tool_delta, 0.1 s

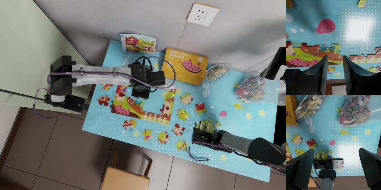R 471 531 164, 12 89 43, 96 0 -27, 86. L -6 778 136, 8 100 1, 97 -8 -23, 28. Camera 832, 0 98 18, 100 0 0

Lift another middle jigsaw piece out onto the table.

R500500500500500500501 L493507513504498499501
